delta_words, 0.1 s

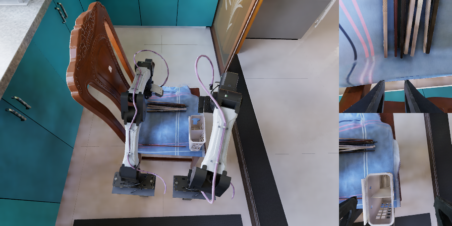R 189 659 411, 4 89 46, 100 0 -8, 90. L -138 880 629, -10 99 2, -9 1 -100, 23. Camera 970, 0 87 50, 100 0 0

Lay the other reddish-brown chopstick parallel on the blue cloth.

R right 0 L left 1 down 13 away 1 tipnear 1 tipright 1 open 1
